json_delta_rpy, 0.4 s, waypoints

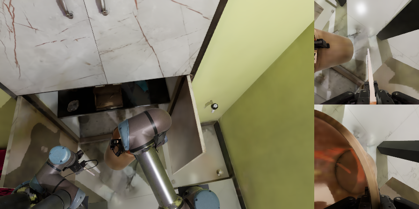R 344 96 632, -20 35 -91, -74 56 37, 10. L 260 306 936, 6 5 -100, -64 77 0, 9. Camera 52 -32 2183, 38 -10 -92, -9 -99 7

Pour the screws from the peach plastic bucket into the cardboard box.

{"right": {"position": {"x": 29.0, "y": 24.7, "z": 126.9}, "rotation": {"roll": 9.5, "pitch": 11.1, "yaw": -19.4}, "grip": 0.00}, "left": {"grip": 0.00}}
